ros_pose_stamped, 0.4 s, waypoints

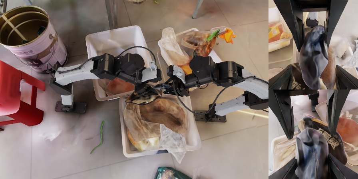R 14 -103 369, -8 78 -61, 98 -4 -18, 41. L 15 -51 375, -5 -82 -57, -99 -1 11, 63. Camera -282 28 1020, 39 2 -92, 6 -100 1
right_pose: {position: {x: 0.0144, y: -0.1027, z: 0.3685}, orientation: {x: -0.674, y: -0.594, z: -0.256, w: 0.356}}
right_gripper: {position: 0.0409}
left_pose: {position: {x: 0.0147, y: -0.0515, z: 0.3749}, orientation: {x: 0.648, y: -0.605, z: 0.294, w: 0.357}}
left_gripper: {position: 0.0629}

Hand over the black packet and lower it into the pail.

right_pose: {position: {x: 0.0144, y: -0.1027, z: 0.3686}, orientation: {x: -0.674, y: -0.594, z: -0.256, w: 0.357}}
right_gripper: {position: 0.0000}
left_pose: {position: {x: 0.0161, y: -0.0600, z: 0.3662}, orientation: {x: 0.658, y: -0.596, z: 0.294, w: 0.354}}
left_gripper: {position: 0.0633}
